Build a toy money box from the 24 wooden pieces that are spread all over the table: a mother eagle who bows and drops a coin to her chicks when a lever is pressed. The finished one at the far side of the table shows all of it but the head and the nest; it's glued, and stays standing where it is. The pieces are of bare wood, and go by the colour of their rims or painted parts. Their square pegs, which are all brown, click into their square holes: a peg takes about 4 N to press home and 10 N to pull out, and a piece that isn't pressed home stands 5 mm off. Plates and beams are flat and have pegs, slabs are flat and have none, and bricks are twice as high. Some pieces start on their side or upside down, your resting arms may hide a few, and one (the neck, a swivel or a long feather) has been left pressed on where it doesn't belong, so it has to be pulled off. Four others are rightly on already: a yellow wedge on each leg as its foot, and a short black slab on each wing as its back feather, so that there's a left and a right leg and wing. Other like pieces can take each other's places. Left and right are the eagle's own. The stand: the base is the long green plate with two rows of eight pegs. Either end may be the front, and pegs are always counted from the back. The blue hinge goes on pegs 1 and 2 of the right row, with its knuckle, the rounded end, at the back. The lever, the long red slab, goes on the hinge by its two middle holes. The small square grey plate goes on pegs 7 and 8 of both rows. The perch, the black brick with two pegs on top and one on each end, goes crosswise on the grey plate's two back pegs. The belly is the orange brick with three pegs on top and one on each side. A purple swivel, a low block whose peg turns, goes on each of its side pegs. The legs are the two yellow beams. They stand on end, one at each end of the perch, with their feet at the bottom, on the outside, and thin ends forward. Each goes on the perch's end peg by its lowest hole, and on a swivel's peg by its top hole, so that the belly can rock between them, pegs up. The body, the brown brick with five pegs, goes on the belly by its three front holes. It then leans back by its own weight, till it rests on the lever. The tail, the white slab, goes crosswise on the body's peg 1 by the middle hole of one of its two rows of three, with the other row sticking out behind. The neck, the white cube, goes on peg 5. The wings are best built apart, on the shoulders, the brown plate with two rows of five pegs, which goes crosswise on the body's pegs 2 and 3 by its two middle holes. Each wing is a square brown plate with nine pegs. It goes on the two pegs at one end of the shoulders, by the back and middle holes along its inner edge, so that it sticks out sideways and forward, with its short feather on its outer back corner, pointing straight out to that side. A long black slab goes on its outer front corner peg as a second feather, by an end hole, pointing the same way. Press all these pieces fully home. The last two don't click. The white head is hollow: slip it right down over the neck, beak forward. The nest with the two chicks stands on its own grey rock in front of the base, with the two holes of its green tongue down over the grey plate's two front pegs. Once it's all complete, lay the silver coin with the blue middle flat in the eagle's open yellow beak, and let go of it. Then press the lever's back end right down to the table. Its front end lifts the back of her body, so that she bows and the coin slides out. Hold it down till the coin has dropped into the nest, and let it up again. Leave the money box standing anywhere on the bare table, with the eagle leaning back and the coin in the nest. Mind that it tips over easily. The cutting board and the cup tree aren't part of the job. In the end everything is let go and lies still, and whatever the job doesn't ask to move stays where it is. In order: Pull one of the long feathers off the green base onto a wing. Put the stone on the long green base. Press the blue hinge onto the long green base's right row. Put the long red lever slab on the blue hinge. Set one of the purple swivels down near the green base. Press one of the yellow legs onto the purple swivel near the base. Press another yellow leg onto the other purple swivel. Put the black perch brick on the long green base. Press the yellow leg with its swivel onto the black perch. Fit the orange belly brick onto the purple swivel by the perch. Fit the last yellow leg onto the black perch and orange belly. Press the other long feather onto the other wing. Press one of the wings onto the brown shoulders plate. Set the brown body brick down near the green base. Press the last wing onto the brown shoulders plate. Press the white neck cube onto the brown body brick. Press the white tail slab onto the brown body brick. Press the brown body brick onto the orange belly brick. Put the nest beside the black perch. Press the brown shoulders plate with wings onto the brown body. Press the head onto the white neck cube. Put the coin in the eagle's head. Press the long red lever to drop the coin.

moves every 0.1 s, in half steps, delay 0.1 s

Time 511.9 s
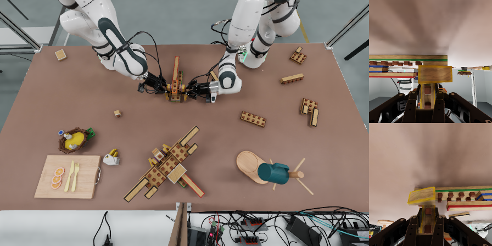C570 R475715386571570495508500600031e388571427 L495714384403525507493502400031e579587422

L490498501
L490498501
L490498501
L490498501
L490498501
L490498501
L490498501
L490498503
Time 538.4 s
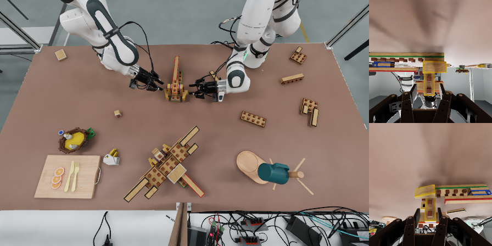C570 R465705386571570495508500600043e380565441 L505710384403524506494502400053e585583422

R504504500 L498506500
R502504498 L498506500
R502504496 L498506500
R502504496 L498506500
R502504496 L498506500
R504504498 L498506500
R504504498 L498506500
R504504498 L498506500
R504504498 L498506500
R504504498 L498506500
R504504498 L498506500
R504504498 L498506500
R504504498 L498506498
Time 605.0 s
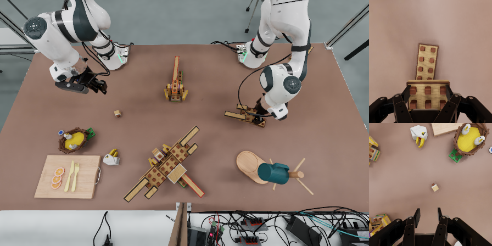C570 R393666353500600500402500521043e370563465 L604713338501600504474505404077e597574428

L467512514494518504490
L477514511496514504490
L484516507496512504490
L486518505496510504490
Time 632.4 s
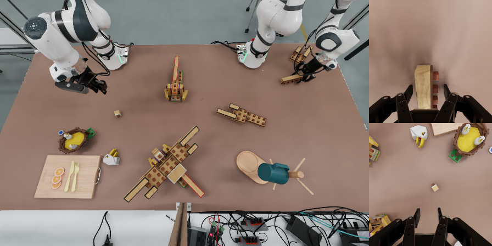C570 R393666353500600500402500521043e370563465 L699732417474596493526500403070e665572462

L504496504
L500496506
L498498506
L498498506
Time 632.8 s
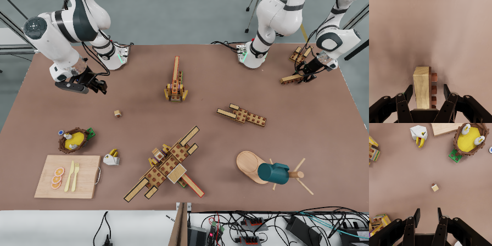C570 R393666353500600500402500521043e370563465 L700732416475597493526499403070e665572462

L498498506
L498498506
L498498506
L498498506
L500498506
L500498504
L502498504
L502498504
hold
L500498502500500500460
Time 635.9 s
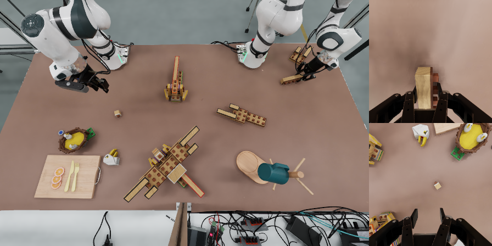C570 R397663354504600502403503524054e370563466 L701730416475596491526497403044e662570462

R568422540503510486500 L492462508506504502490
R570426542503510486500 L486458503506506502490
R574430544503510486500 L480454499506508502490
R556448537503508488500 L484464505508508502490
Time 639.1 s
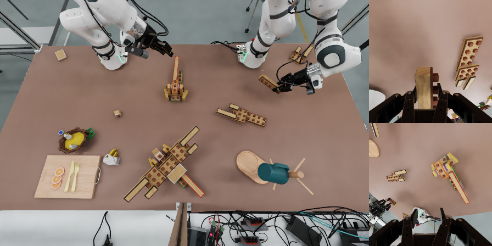C570 R482643392551584517426533558054e372564470 L636702379441580507459478411044e603570431

R543542512504508494500 L418460468495524514490
R536542508504508494500 L413458469495524516490
R532544506504508494500 L402456467495526518490
R524538505502506496500 L415458470497522516490
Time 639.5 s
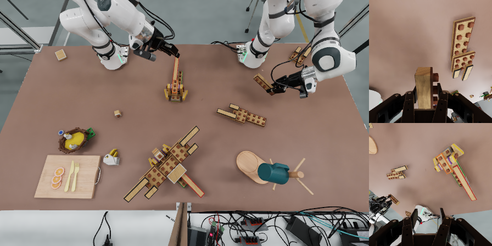C570 R489648394554582518428534561054e373563466 L625700376438578512451474417044e601570433

R514530501 L413458473497522518490
R506520498 L407456475497524520490
R502512498 L397452475497526522490e517490511
R500508498 L409456475497522520490e522490509
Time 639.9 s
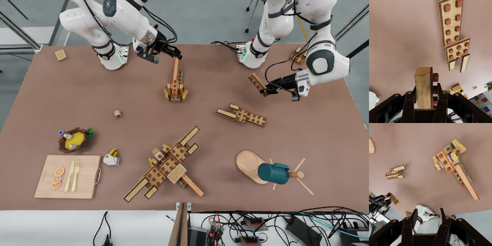C570 R492651395555582519429533562054e374563464 L614698374436575518444470423044e599571434

R500508498 L405454477497522522490
R498508498 L401450481499522524490
R496508500 L391446482499524526490
R496506498 L405448483499520524490
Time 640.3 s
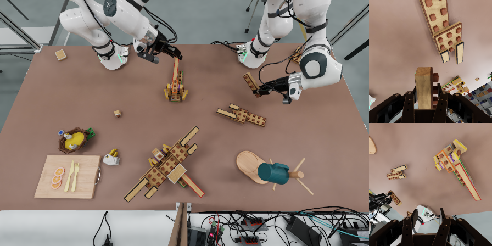C570 R492651395555581518430534562054e374563464 L604696372435572523438467429044e598571435

L403448485499520526490
L398446489499522528490
L388442490498524530490
L404444491501520526490e550484497
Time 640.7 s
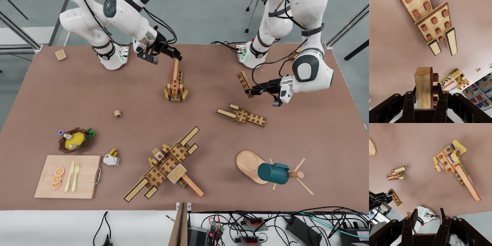C570 R492652395555581517430534563054e374563464 L590694371433568529433461437044e599570435

L404440491501520526490e548486494
L406440493501520526490
L398438495501522528490
L414440494501518526490
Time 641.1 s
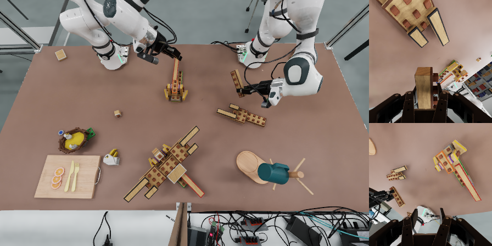C570 R492652395555581517430534563054e374563464 L577692371431563536430456444043e601570434

L414438498501518526490
L412434499501520526490
L402432503503522528490
L418436502503520522490
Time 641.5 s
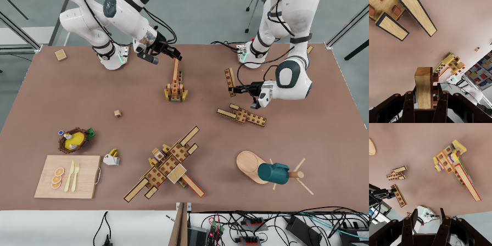C570 R492652395555581517430534563054e374563464 L565689372430557542429449451043e600571432

L418440504501520522490e507500490
L418442506501522520490e499504490
L409442509501524522490
L423446508503520518490
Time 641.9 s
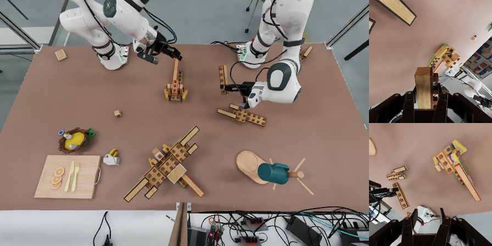C570 R492652395555581517430534563054e374563464 L552685374429551548430443457043e598572431

L423450510503520516490
L423452512501522516490
L413452516501524518490
L427456512501522516490
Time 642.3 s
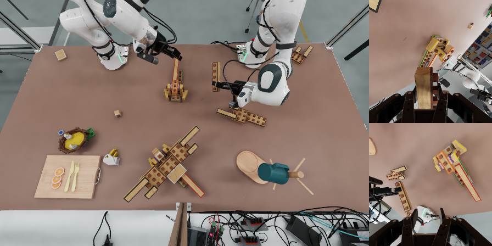C570 R492652395555581517430534563054e374563464 L540682377429545555432437463043e596573430

L425458514503522514490
L423456516503522516490
L415452520503524518490e473520487
L431456516503522514490e481516487
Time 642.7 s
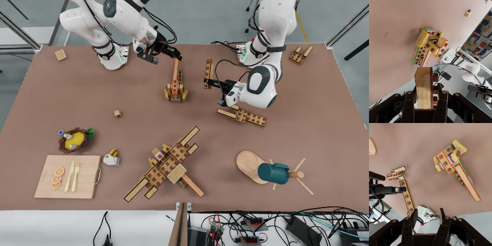C570 R492652395555581517430534562054e374563464 L529680380431539561434432468043e591576429

L429454518503522514490
L425448520503522516490
L417446524503524518490
L431452520503522514490
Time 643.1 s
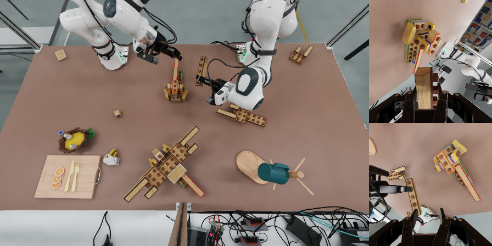C570 R492652395556581517430534562054e374563464 L518677384433534567437428473043e587579427

L431454522503522514490
L435456523503522514490
L439454521503522514490
L445456519503520512490
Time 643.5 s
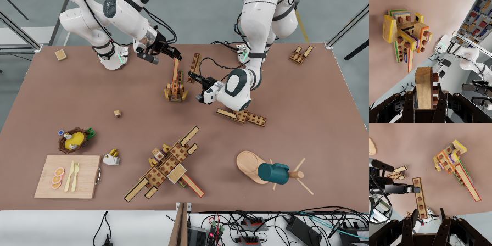C570 R492652395556581517430535562054e374563464 L507675388436528572440424477043e583582426

L459458514503516510490
L467458510502514508490
L474458509502514508490
L476456509502514506490
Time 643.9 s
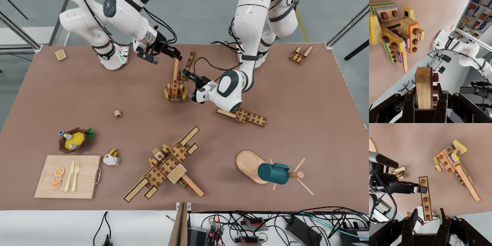C570 R492652395556581517430535562054e374563464 L501674390439525575442421479043e579585425

L478456509502512506490
L478458509502512506490e500504492
L480460509504512506490
L480460509504512506490
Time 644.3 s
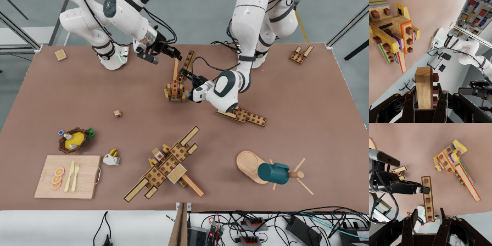C570 R492652395556581517430535562054e374563464 L498673391440523577443420480043e578586425

L484462507502510504490
L490462505502510502490
L494462504502510502490
L496462504502508502490
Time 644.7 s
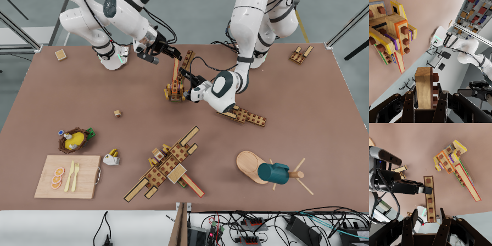C570 R492652395556581517430534562054e374563464 L496673392441522578444419481043e578587424

L496462502502508502490
L496464502502508502490
L496468502500506500490
L498478500
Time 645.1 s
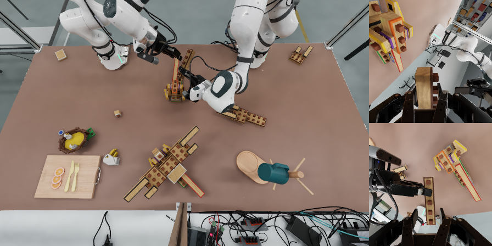C570 R492652395556581518430534562054e374563463 L495670392442521579445418481043e578587424

L502490500
L506496502
L508500504
L506502506
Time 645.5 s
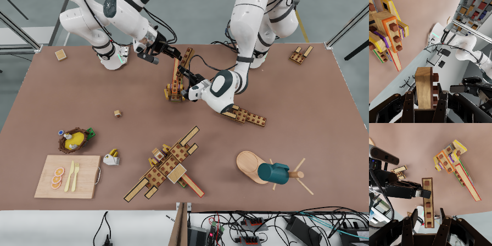C570 R492652395556581518430534562054e374563463 L495668392443520579445418482043e578587424

L506504506
L504504508
L502502506
L502500504
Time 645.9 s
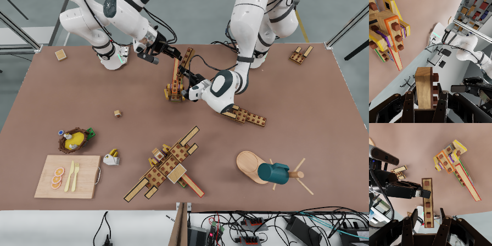C570 R492652395556581518430534562054e374563463 L495668392444521580444419482043e578587424

hold
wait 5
R512516505
R524530507
R536546508
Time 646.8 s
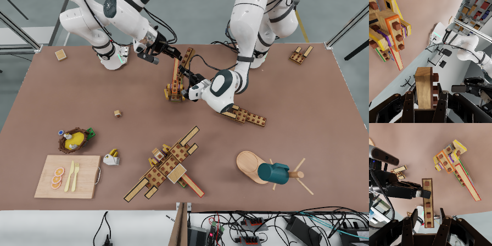C570 R492653395555581518430534562054e374563463 L495669392444522580444419482043e578587424

R542552506
R536542502
R532536500
R530528498
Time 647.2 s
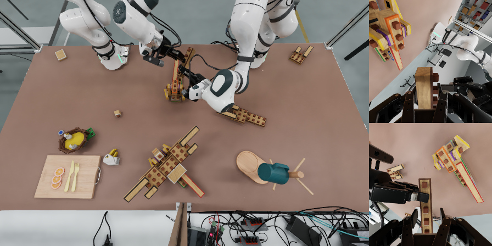C570 R496658397555582518429534562054e377563459 L495668392444521580444419482043e578587424

R526524499
R524520501
R520518501496500498500
R520516501
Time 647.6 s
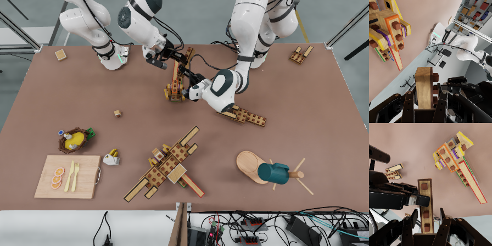C570 R499662397555581519429533562054e378563455 L495668392443522580444419482043e579587424

R520516501
R518516501
R518516503
R514514501
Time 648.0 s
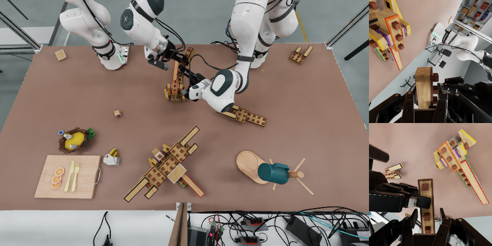C570 R501664397555581519429534562054e379563453 L495668392443522580444419482043e578587424

R512510501
R510506501
R508504500
R508504500
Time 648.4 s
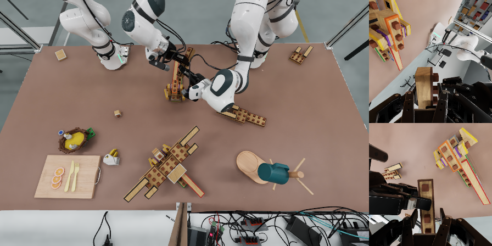C570 R502665397555581519430533563054e380564451 L495668392443522580444419482043e578587424

R506504500
R502504500
R498504498
R494504496
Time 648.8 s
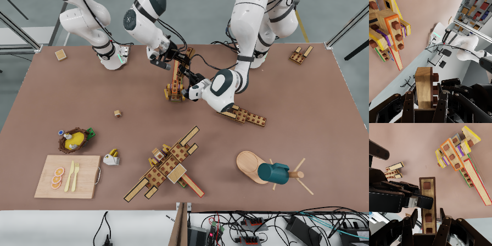C570 R503665398556581518430535562054e380564451 L495668392443522580444419482043e578587424

R494502496
R496502498
R496502502
R498502502
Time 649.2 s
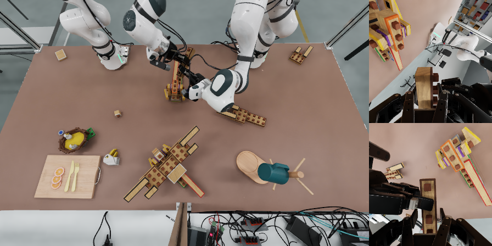C570 R503665397556581518430535562054e380564451 L495668392443522580444419482043e578587424

R498502502
R496502502
R496502500
R496502500
R496502500
R496502500
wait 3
R498500500500500500460
R498500500500500500460
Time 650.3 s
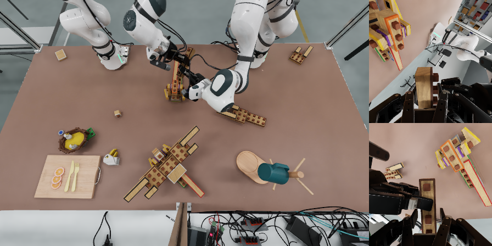C570 R503666397556581518430535562053e380564451 L495668392443522580444419482043e578587424

R498498500500500500460
R498498500500500500464
R498498500500500500468
R498498500500500500468
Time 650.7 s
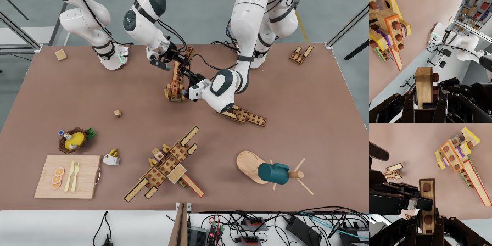C570 R503666397556581518430535562032e380564451 L495668392443522580444419482043e578587424

R498498500500500500468
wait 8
L500500500500502500514
L500500500500502500512
L500500500500502500512
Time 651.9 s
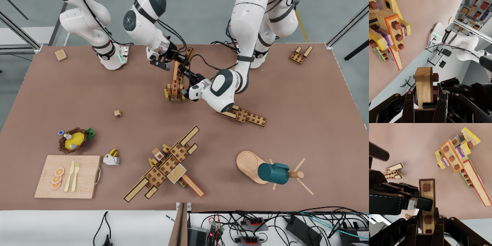C570 R503666397556581518430535562032e380564451 L495668392443522580444419482043e578587424

L500500500500502500507
hold
R502498504
R502498504
hold
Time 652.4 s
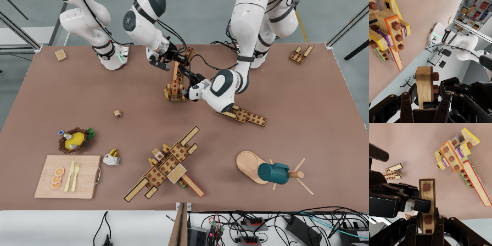C570 R502666397556581518430535562032e380564451 L495668392443521580444419482055e579587424

hold
hold
L500504500
L504504494
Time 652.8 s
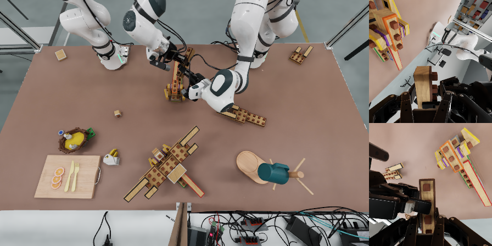C570 R502666397556581518429535562032e380564451 L495668393444521580445419482055e579587424

L507502490
L513500481
L517498473
L524496463
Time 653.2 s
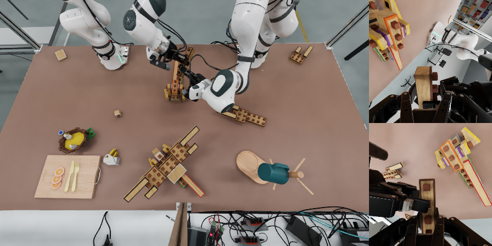C570 R503666398556581518429535561032e380564451 L496667392444521580444419483055e579587423

L524496461
L522498463
L518500469
L515502475
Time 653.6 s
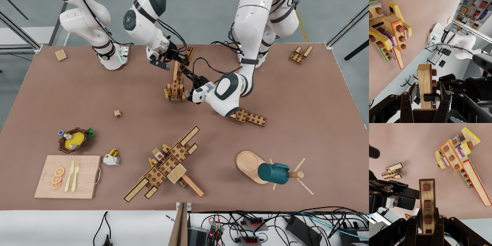C570 R503666398556581518429535561032e380564451 L500666387444521580445418482055e580587421

L511502479
L511502481
L511502481
L511502481
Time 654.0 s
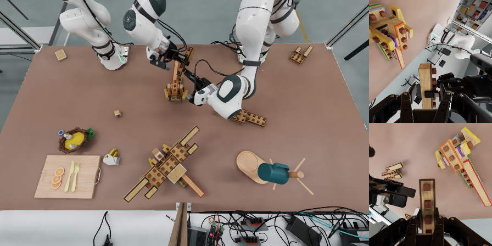C570 R503666398556581518429535561032e380564451 L501665384444521580445418482055e580588420

L509502482
L507502486
L502504492
L500504494
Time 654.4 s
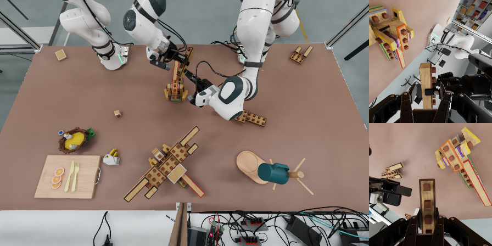C570 R503666398556581518429535561032e380564451 L503665382444521580445418482055e580589418

L500506496
L500504496
L500504498
hold
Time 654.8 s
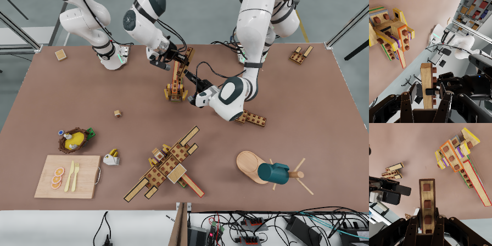C570 R502666397556581518429535561032e380564451 L503665381444521580445419483055e580589418

hold
L496498502
L498498504
hold
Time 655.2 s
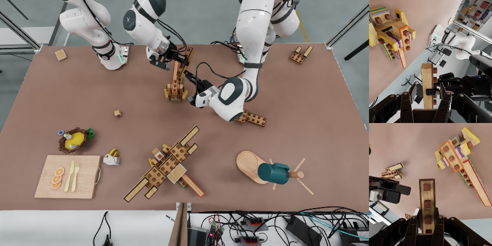C570 R502666397556581518429535561032e380564451 L503666381444522580444419483055e580590418

hold
hold
hold
hold
L519494483498494504534
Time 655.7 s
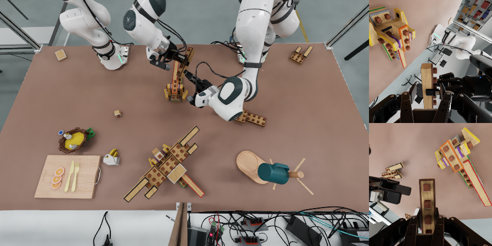C570 R502666397556581518429535561032e380564451 L503665381445522580444419483055e579590418

L538488468492492506534
L561490453486488509533
L577492448479484515519
L587492452475484517505
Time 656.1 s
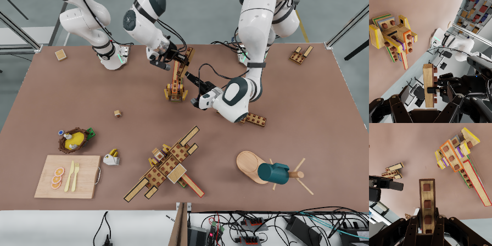C570 R502666397556581518429535562032e380564451 L507665376442525577444418484087e581589418

R489508489500502502490 L590494457473482519500
R477514481498502506490 L590496459471482517500
R469520474498502508490 L586496464471482517500
R471520476498500508490 L567496475477486515500e567450514
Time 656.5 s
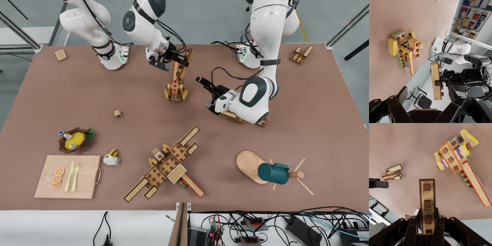C570 R501667396555581517430534562032e380564451 L520666367435531569450414491089e585585418

R467522472497500510490 L559498483479488513500e563456513
R465522472497498510490 L551498489481490511500
R463524472497498510490 L544498492481492511500
R467522476497498510490 L538498494484494509500
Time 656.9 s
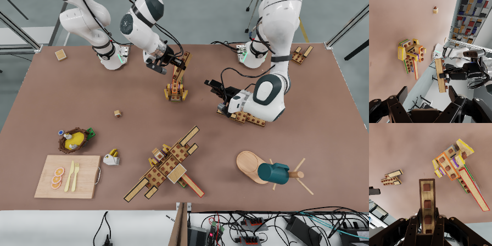C570 R498669393554583516430533563032e380564450 L528666362430535562453412495089e591581419

R471520480498498508490 L534496496486496509500
R477518485500498508490 L530498498488496507500
R479516487500496508490 L528498499488496507500
R481514487500496508490 L526498499488496507500
